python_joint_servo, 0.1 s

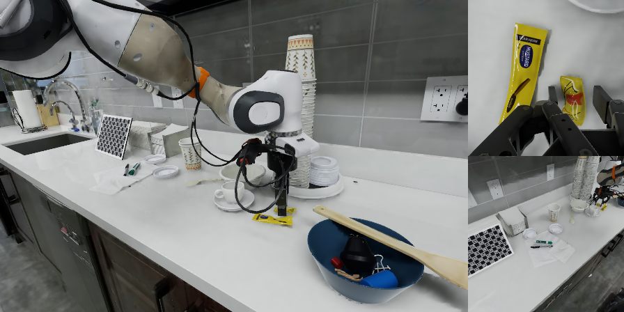R joints -15 47 -14 -78 13 125 36, 664 -315 13, -1 0 -100, 92 39 -1, 42. Camera 146 -567 361, 75 58 -33, 59 -80 -6
arm.servo_j([-0.258, 0.824, -0.253, -1.356, 0.224, 2.184, 0.628])
arm.gripper.move(0.042)

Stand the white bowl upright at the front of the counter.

arm.servo_j([-0.257, 0.817, -0.255, -1.363, 0.223, 2.183, 0.634])
arm.gripper.move(0.041)
